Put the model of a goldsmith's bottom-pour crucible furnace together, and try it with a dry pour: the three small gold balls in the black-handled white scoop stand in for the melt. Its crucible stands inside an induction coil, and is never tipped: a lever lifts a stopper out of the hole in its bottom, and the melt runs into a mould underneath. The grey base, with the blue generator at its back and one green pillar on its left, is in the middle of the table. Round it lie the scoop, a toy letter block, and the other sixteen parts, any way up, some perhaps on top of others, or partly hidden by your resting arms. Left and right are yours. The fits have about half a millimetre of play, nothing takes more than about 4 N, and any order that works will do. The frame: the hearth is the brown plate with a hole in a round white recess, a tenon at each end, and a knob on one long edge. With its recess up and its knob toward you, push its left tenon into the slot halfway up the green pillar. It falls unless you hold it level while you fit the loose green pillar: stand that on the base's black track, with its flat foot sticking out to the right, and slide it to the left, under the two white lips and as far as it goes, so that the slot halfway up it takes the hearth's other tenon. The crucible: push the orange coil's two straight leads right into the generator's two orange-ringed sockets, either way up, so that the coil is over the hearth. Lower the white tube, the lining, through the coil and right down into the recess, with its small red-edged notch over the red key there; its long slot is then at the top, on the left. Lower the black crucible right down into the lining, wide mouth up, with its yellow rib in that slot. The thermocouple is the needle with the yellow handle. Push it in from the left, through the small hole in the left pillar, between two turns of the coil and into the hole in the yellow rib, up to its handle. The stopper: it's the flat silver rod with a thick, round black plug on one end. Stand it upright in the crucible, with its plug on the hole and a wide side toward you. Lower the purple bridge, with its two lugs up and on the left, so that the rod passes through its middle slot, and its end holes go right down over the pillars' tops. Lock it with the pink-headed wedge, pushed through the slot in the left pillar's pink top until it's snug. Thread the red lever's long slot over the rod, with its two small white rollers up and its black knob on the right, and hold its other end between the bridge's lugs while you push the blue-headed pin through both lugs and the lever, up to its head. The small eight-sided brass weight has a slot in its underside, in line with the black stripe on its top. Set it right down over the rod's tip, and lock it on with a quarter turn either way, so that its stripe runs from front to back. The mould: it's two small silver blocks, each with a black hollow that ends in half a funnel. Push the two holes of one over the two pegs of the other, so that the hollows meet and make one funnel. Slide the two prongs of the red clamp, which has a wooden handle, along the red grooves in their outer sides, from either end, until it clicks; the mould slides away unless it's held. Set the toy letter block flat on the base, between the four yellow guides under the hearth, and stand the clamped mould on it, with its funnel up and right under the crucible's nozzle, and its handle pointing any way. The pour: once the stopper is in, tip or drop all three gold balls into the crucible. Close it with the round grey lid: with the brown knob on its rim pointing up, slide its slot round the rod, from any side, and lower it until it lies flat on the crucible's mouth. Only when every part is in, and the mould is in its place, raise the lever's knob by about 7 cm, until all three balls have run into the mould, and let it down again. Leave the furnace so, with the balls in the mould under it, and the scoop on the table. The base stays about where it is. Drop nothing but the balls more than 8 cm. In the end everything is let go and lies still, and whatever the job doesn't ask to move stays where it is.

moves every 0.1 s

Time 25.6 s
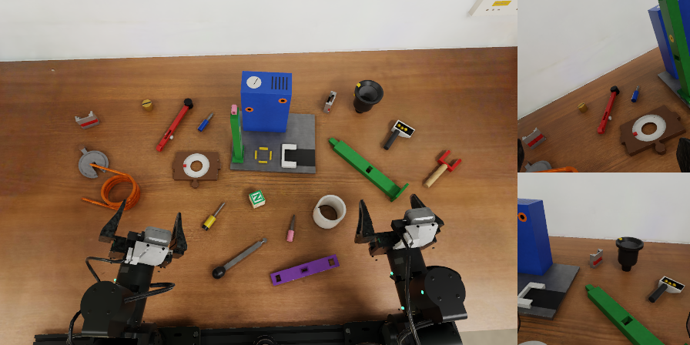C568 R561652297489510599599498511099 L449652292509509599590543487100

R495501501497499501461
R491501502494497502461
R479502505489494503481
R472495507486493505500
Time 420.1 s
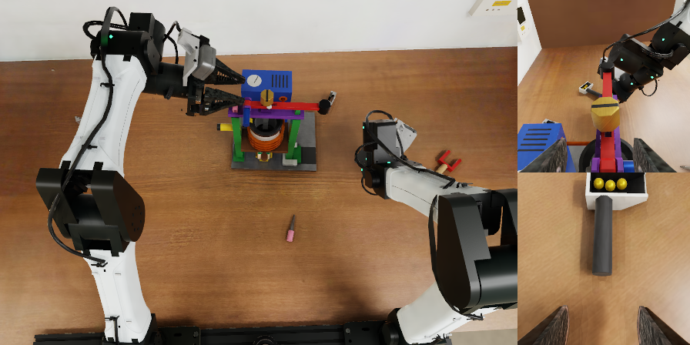C568 R579689338540574554581500441042 L493628341598522500499503400045

R506490511503502498500
R505492509503502498500
R504495505
R502499501
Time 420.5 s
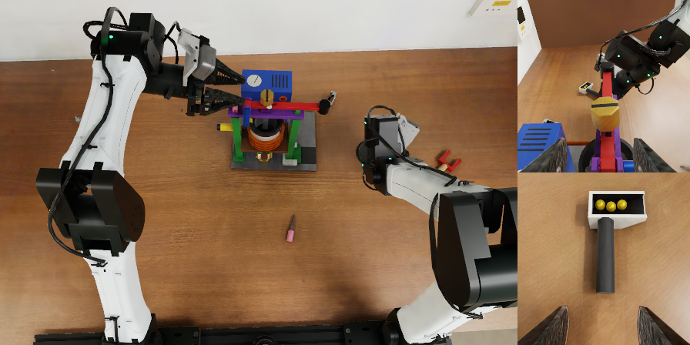C568 R580686341542571556579501439042 L493628341598522500499503400045

hold
hold
hold
hold
R502503503
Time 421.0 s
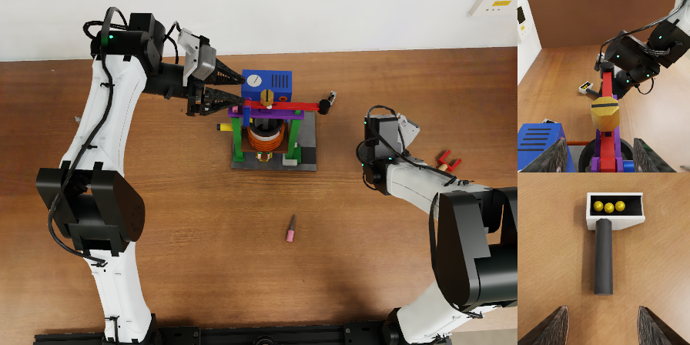C568 R580686341543571556579500439042 L493628341598522500499503400045

R504506505
R506510507
R506511508
R505510508
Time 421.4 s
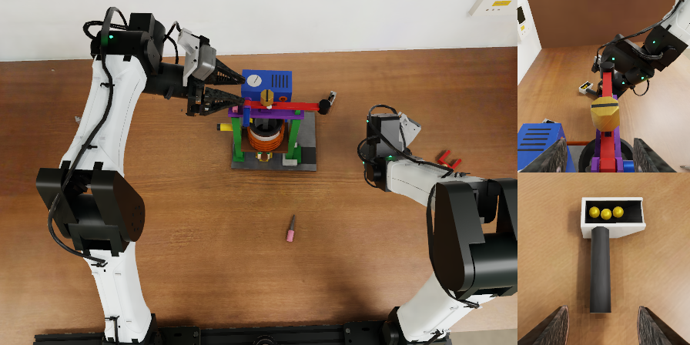C568 R583689344544570556579500438042 L493628341598522500499503400045

R503509506
R501507506
R500508505499497502500
R500508506499497502500
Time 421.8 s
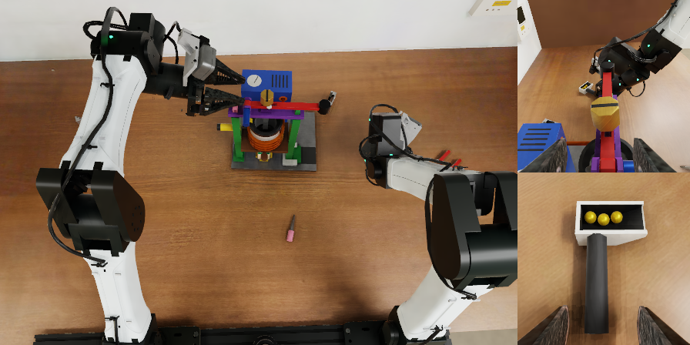C568 R585691346545570555578499438042 L493628341598522500499503400045

R499508505499497502500
R498506504500498502500
R497505503500498502500
R497503502
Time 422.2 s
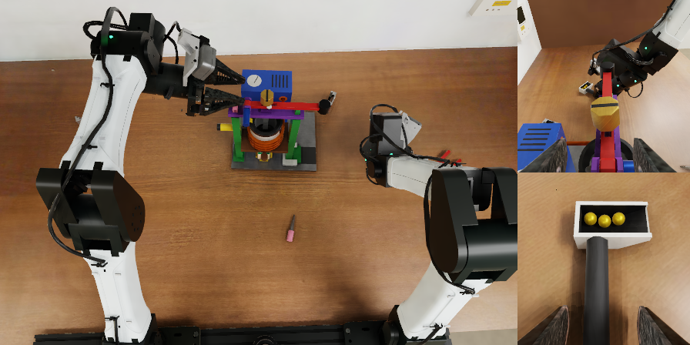C568 R586692347544570556579499438042 L493628341598522500499503400045

R497503501
R497502501
R496502501500498502500
R496503501500498502500
R497502500
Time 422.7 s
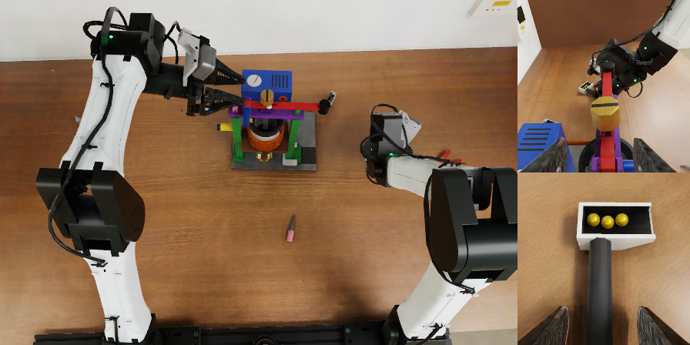C568 R585693347543570556579500439042 L493628341598522500499503400045

R498502499
R499502499
R499501499
hold
